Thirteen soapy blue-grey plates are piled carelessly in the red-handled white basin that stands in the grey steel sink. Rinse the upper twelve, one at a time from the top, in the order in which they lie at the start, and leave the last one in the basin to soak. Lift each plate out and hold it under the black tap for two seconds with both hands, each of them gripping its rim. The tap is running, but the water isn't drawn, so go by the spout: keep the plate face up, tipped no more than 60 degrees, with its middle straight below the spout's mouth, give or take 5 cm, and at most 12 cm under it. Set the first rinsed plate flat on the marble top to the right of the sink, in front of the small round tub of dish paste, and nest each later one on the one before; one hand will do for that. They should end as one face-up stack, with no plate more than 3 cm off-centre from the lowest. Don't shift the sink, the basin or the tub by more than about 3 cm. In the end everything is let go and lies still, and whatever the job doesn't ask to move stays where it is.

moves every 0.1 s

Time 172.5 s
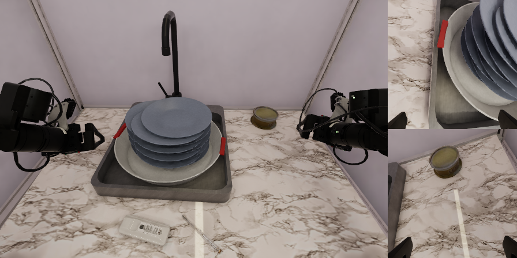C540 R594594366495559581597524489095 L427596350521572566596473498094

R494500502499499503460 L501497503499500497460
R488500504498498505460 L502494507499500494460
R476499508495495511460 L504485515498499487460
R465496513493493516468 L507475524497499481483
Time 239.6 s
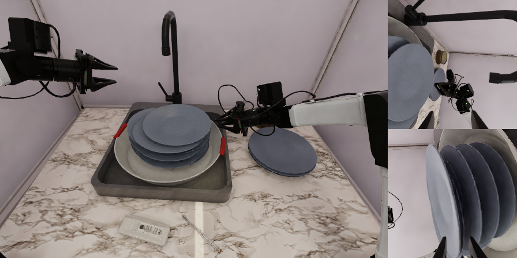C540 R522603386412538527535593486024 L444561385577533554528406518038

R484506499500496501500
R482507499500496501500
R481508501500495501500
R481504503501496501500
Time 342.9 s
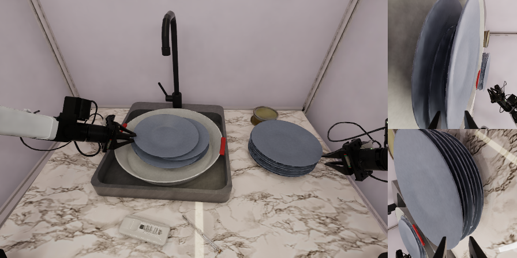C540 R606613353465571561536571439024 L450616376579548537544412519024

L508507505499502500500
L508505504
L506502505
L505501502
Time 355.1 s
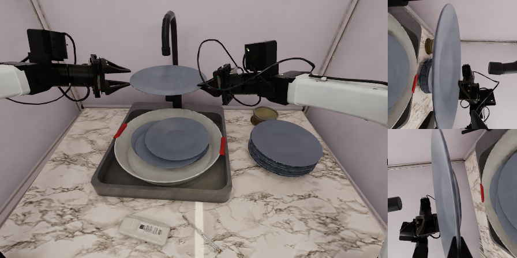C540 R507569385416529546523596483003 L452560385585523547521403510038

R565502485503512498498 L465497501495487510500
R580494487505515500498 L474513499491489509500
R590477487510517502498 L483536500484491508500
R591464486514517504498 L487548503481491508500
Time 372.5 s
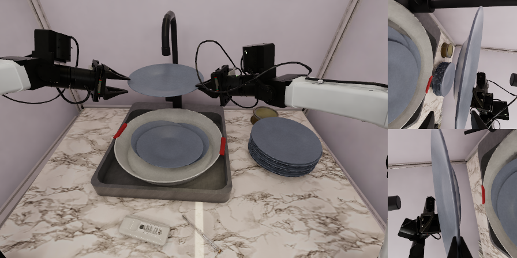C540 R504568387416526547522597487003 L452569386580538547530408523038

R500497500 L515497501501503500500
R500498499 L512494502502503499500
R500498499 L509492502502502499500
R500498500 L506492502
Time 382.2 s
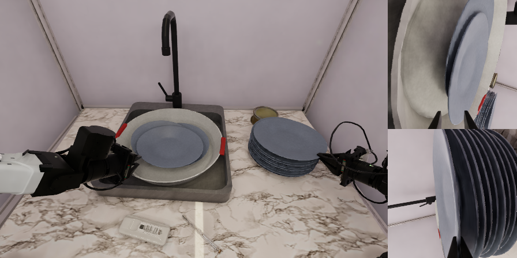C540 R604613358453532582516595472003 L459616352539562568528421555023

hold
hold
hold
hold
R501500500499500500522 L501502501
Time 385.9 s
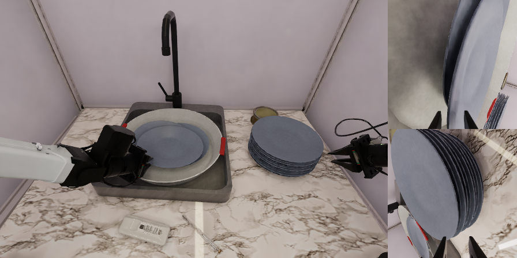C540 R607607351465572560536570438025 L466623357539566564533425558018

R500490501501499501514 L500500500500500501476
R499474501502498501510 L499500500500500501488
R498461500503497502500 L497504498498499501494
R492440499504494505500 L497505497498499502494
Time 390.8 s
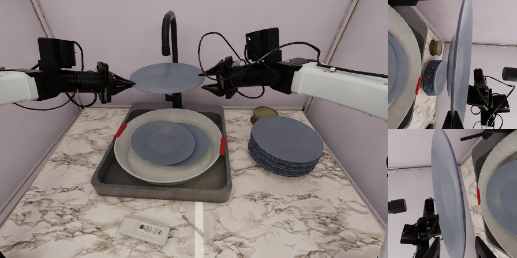C540 R507564388419534548529594484037 L456568386584527547522404516003

R491509502 L500500498
R496507501
R498504502
R499503502
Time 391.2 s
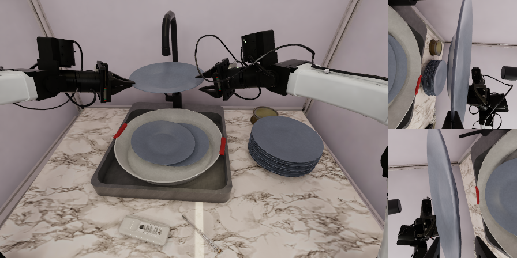C540 R505566388419534547530594483037 L456567386584527547522404516003

R500503502 L500502500
R500503501 L500502500
R500503501
R500503501
R500503501
R500502501
hold
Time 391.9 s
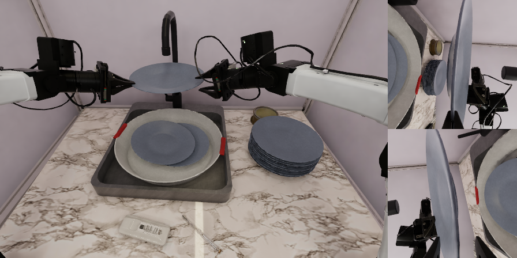C540 R505567388419535547530594483037 L456567386584527547522404516003

hold
hold
hold
R500499500500499501463
R500499500501499502463
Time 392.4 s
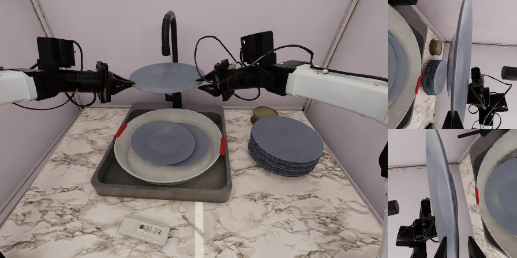C540 R505566388419534547530594483013 L456567386584527547522404516003

R500499500502499504478
R501501500503500505500
R501502500503500505500
R502502499502500504500
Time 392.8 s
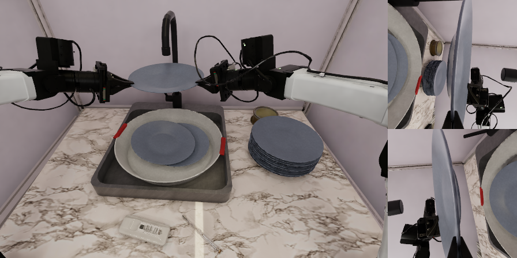C540 R504566389417529548526596486003 L455568386584527547521404517003

R504501497
R504500497 L502500499
R504499497 L502500499
R504499496 L502500499
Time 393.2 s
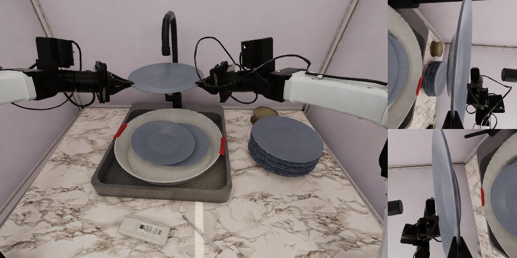C540 R504567389417528548525596487003 L455568386584527548522404516003

R504498496 L502500499
R504498496 L502500499
R503497496 L502500499
R502497496
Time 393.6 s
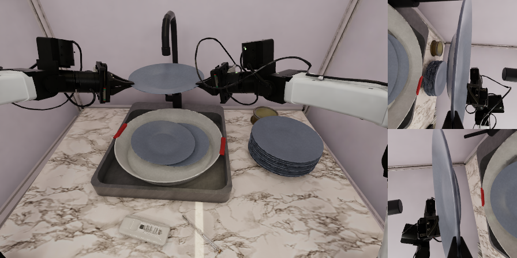C540 R505567388417528549524596486003 L455568386584527547522404516003

R501497497
R501497498
R501498498
R500498499
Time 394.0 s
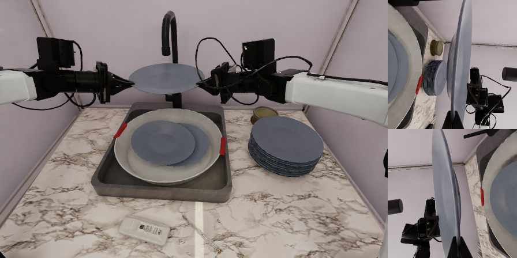C540 R505567388417528549524596486003 L455568386584527547522404516003

R500498499
hold
hold
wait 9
L500500500500501500522
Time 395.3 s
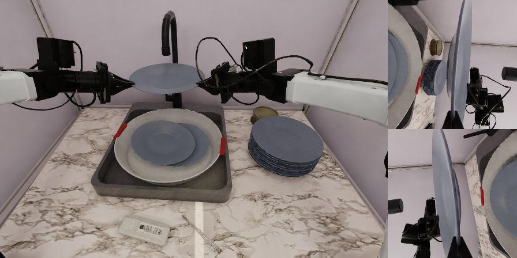C540 R505567388417528549524596486003 L456567386584527547522404516004

L500500500500501500522
L496500500500500500518
R499496501503500501498 L492503501498497502500
R505496500504501500498 L481499499497494504500
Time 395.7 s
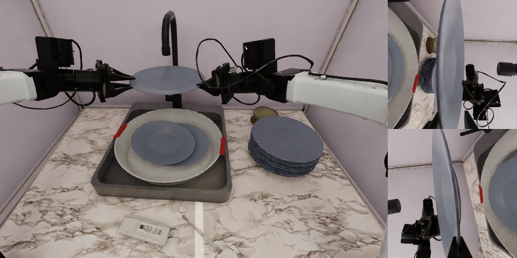C540 R505568387417529547524596483003 L456566385586524545520403513024

R512497499504502500498 L470494498497492506500
R527498494503505500498 L455503495496489513500
R541499489503507500498 L444512491494487519500
R563498485504510500498 L456535490491490523500
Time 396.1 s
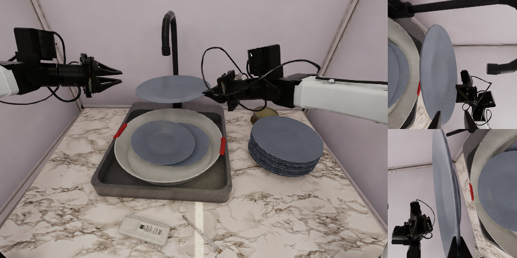C540 R512575383419537547528593476003 L445560384582526551525404508024

R576485484508513503498 L474568488484493526500
R583470482513514505498 L489597488477496527500
R583460481517514507498 L494612487474497528500
R581460482518513507498 L495622486472497528500
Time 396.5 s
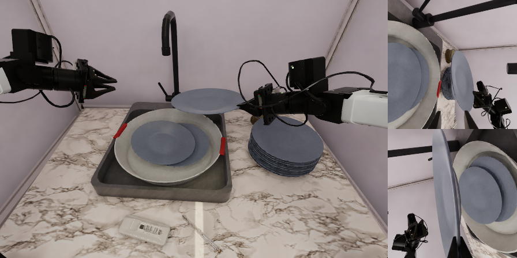C540 R540578375429541557527591468003 L443570383575540552541409509024

R578467482518511506498 L493626484471497529500
R577474482516510504498 L491620483473497528500
R576479480514509503498 L490613481475497527500
R575484478513508502498 L489602480478497522500
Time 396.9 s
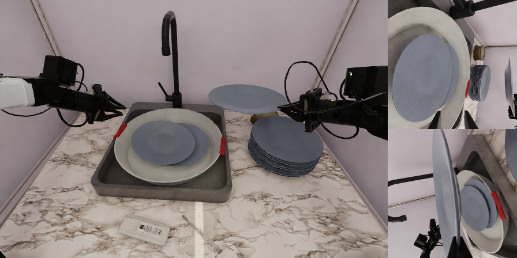C540 R568575369439536571519593469003 L444593382567558547556419519024

R574491476511507502498 L488593480480497519500
R571505476509506501498 L488579482483497515500
R568517477507505500498 L489567485485497513500
R552539483506503499498 L490556485487497511500
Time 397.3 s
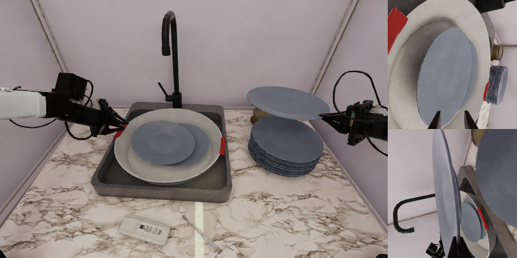C540 R595579361452534581513594468003 L443606381563564544561424523024

R538555488505500498498 L491550485487498510500
R518563496506498497498 L491547483486498510500
R505561504508495497498 L491544483485498510500
R500546511511495496498 L491544481484498509500
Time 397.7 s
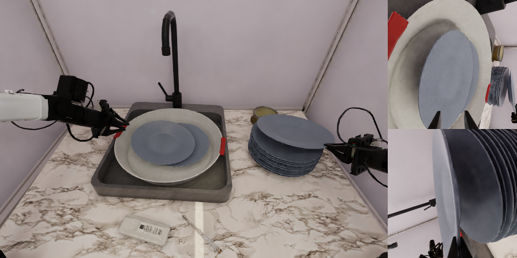C540 R603603357456541580511591459003 L443607382563563546561424521024

R500532513513495496498 L491544481484497509500
R500516512514496496498 L491544481484497509500
R500517507510497498498 L491544480483497509500
R499515503506498499498 L491541480484498509500
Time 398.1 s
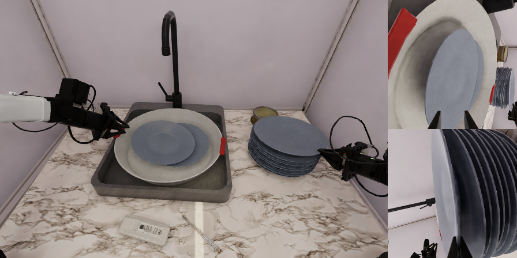C540 R603610359454535582516594468003 L442611381561566544563426524024

R498513502504499500498 L492531482486498507500
R498510501 L494519484489499505500
R499509500 L496510487492499503500
R499508499 L498506490494500502500
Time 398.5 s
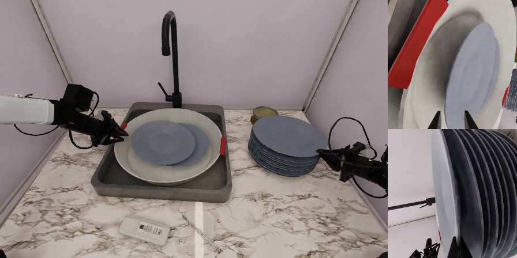C540 R603611360454534582517594471003 L441617378557573539566432531024

R499508499 L500503493496500501500
R499508499 L500500496
R499508499 L501498499
R499507500 L501497501
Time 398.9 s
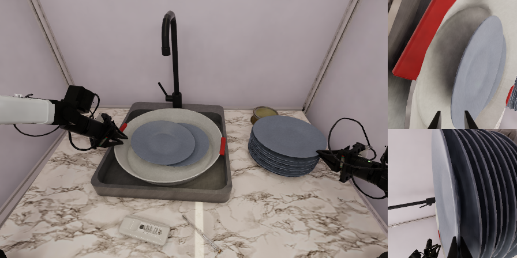C540 R603611360454532583517595472003 L440619376556575536567434534024

R500506499 L501496502
R500505499 L501496502
R500504499 L501496502
R500504499 L501496502
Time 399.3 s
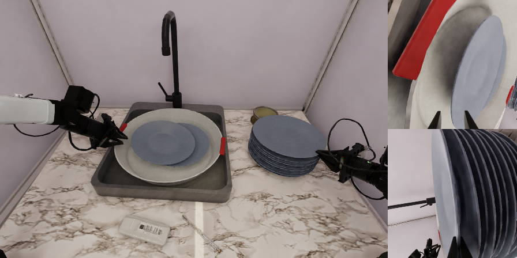C540 R603612360454532583517595473003 L440619376556575536567434534024

R500504499 L501496502
R500504499 L501496502
R500504499 L501496502
R500503499 L501497502
R500503499 L501497502
R500503499 L501497502
R500503499 L501497502
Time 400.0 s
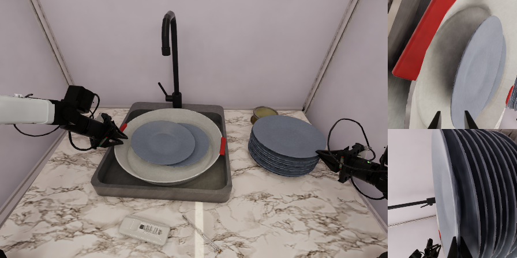C540 R603612360454531583516595473003 L440619376556575537567434534024

R500503499 L501497502
R500503499 L500497501
R500503499 L500498501
R500503499 L500498501
R500503499 L500498501
R500503499 L500498500
R500503499 L500498500
R500503499 L500498500
R500503499 L500498500
R500503499
R500503499
R500502499499500501522 L501500501
R500502498499500501522 L503501500500501500500
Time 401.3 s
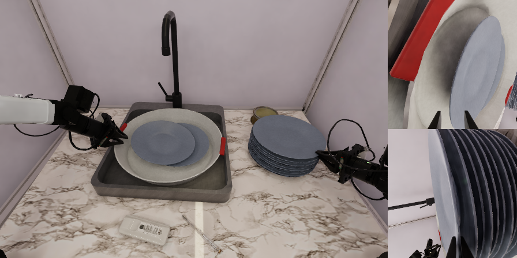C540 R603612360453532582515595472013 L441618377556574537567433533024

R500500499498500499518 L506505500499502500500
R500498500497500497500 L509509500498503500500
R501500500491500494500 L513514499497503500500
R500499501487500491500 L515520499495504501500
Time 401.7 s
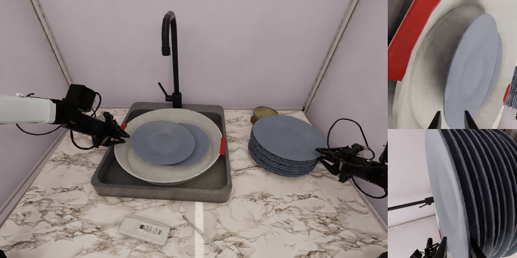C540 R603612360453537580515593467022 L443618377557573536567432531024

R500498501481500486500 L515525498494504501500
R500496501477500483500 L515527498493504502500
R500494500476499481500 L511524497494503502500
R501493500477498480500 L508519498495502501500
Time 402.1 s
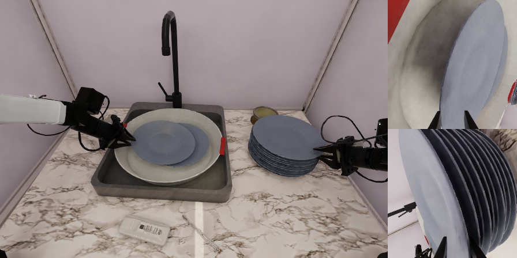C540 R602612360459561568525579444023 L447621377558575532568434530024

R507489491486498485500 L504517498496501501500
R513486485494498489500 L502516498496501501500
R515485483501498493500 L502516498496501501500
R515480486505497495500 L502516498496500501500
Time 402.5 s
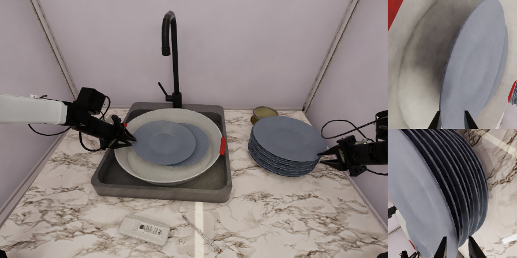C540 R604613354464575556531566432023 L448621377558575532568434530024

R511477495508496495500 L502516498496500501500
R507478500510495495500 L501515498496500501500
R503478506511495496500 L501514498496501501500
R503477511512496496500 L500509498497500501500
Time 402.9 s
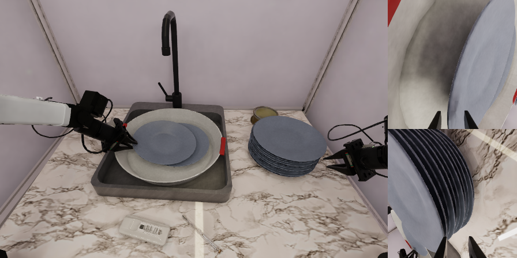C540 R606613350465577554532564430023 L448625376558576529569435532024

R503477513512496497500 L500502499
R503478514513496497500 L499498499
R503478515513496497500 L499497500
R503477515513496497500 L499497500
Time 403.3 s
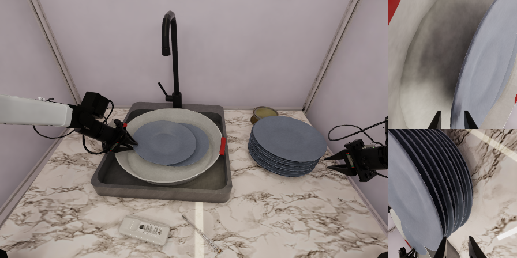C540 R606612349465577554533564430023 L448626376558576529569435532024

R503478515513497497500 L499497500
R503480514511498497500 L499498499
R502487511508499498500 L499499499
R501494507504499499500
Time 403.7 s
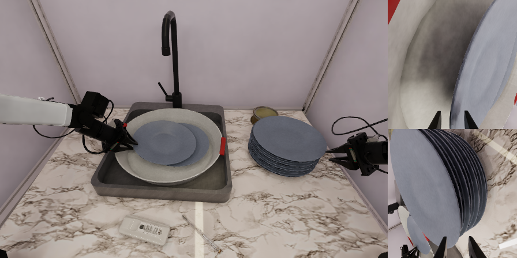C540 R606607353465572560536570438023 L448626376558576529569435532024

R500500503
hold
R500503499
R500503499
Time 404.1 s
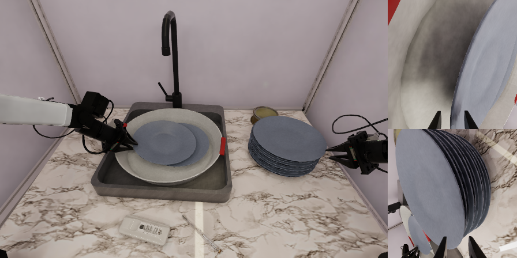C540 R606606354465571561536571439023 L448626376558576528569435532024

R500503499
R500503499
R500503499
R500503499
R500503499
R500503499
R500502499
hold
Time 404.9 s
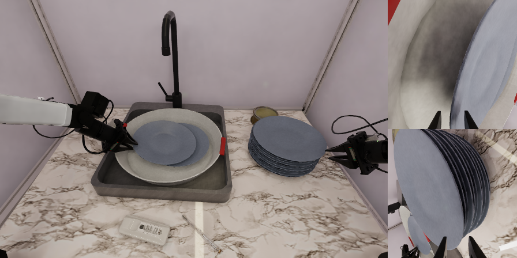C540 R606607354465571561536570439023 L448625376558576529569435532024

hold
hold
hold
hold
R500496499500500500515 L500501499500500500476
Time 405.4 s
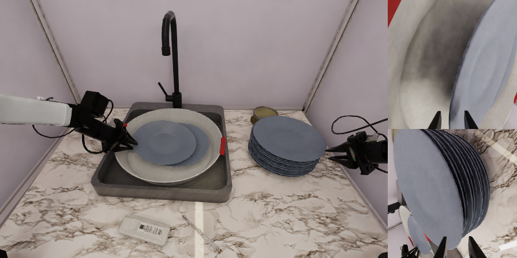C540 R606607353465571561536570439025 L448625376558576529569435532018

R500491499500500501515 L500500499500500500476
R500475499502499501510 L500501499500500500488
R500461499503498502500 L498504499499499501494
R494440500505495504500 L496507500498499501494
